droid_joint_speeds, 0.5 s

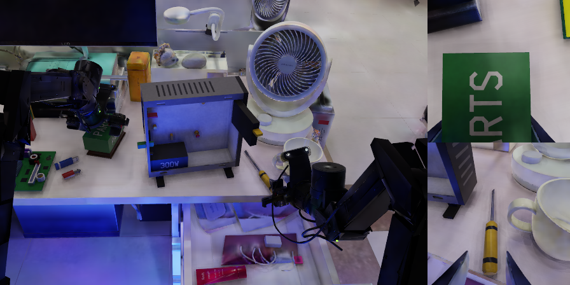R joints 11 107 35 48 -15 -6, 422 -169 52, 80 43 -42, 47 -88 0, 33. L joints -1 128 100 -32 0 4, 545 291 47, 48 -3 -88, -8 -100 0, 67. Camera -246 -40 699, 77 4 -64, 9 -99 5

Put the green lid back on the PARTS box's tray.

[0.00, 0.00, 0.00, 0.00, 0.00, 0.00, 0.61, 0.00, 0.02, -0.03, 0.05, 0.00, 0.00, 0.69]
